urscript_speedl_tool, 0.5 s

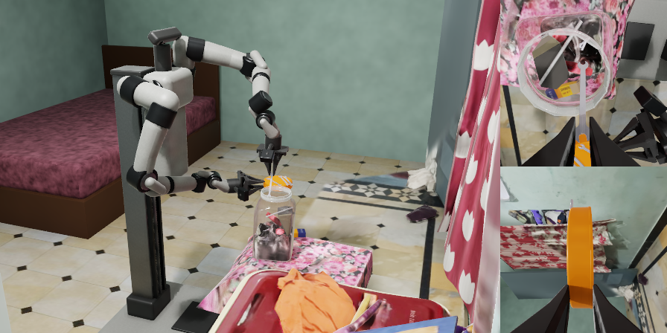R 45 763 1893, 98 1 20, -2 100 0, 19. L 76 646 1711, -2 100 2, -97 -3 25, 12. Camera 950, 0 34 94, 100 0 0

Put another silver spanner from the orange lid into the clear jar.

speedl(in_tool([0.000, 0.000, 0.000, 0.00, 0.00, 0.00]), a=5) # right
rq_move(239) # right
speedl(in_tool([0.012, -0.028, 0.165, 0.00, -0.02, 0.00]), a=5) # left
rq_move(255) # left
